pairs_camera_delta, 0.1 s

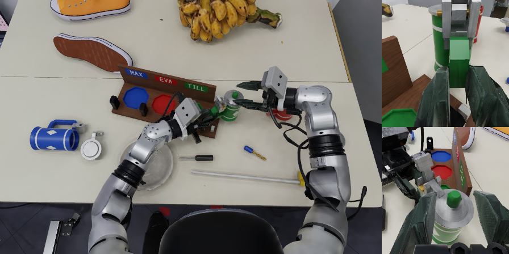R 121 -84 610, -90 -14 42, 30 -90 32, 39. L 62 -35 658, 88 -33 35, 45 82 -36, 14. Camera 678, 0 -39 -92

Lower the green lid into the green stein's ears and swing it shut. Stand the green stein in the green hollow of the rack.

R: position x=+10 y=+2 z=-4 rotation rx=-0.2 ry=-0.2 rz=+0.0 grip=+1 | L: position x=+0 y=+1 z=+0 rotation rx=-0.1 ry=+0.0 rz=-0.2 grip=-14
